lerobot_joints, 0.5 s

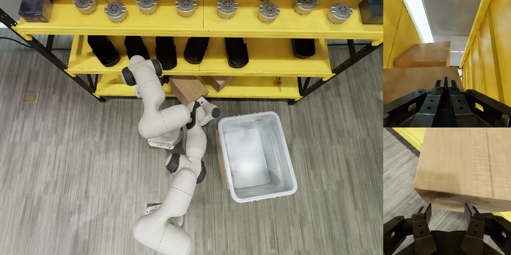R joints 66 100 17 -34 29 148 -139, 174 531 206, -34 47 -81, 75 66 7, 50. L joints 112 85 7 -89 -98 86 37, -11 780 223, 86 52 -3, 2 3 100, 2. Camera 125 4 1648, 0 23 -97, 100 -2 0
{"right_j1.pos": 66.3, "right_j2.pos": 99.6, "right_j3.pos": 16.9, "right_j4.pos": -34.4, "right_j5.pos": 28.6, "right_j6.pos": 147.5, "right_j7.pos": -139.2, "right_grip.pos": 59, "left_j1.pos": 112.2, "left_j2.pos": 85.0, "left_j3.pos": 6.7, "left_j4.pos": -88.7, "left_j5.pos": -98.5, "left_j6.pos": 86.0, "left_j7.pos": 36.7, "left_grip.pos": 2}

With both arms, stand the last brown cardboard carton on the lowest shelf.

{"right_j1.pos": 67.2, "right_j2.pos": 100.0, "right_j3.pos": 17.7, "right_j4.pos": -33.3, "right_j5.pos": 27.7, "right_j6.pos": 145.9, "right_j7.pos": -138.1, "right_grip.pos": 59, "left_j1.pos": 112.3, "left_j2.pos": 86.9, "left_j3.pos": 5.6, "left_j4.pos": -84.2, "left_j5.pos": -101.5, "left_j6.pos": 90.9, "left_j7.pos": 34.0, "left_grip.pos": 2}
